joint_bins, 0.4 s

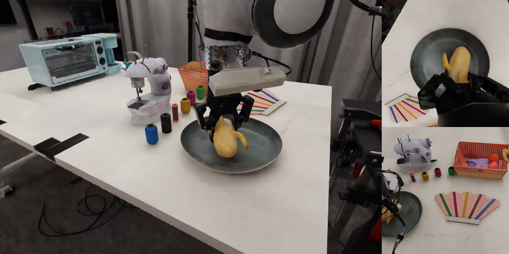R joints 1 28 7 -133 -9 159 68, 500 82 44, -2 0 -100, 78 62 -2, 53. Camera 390 518 320, 36 -80 -49, -92 -39 -3

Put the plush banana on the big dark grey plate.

129 128 127 128 127 127 128 36
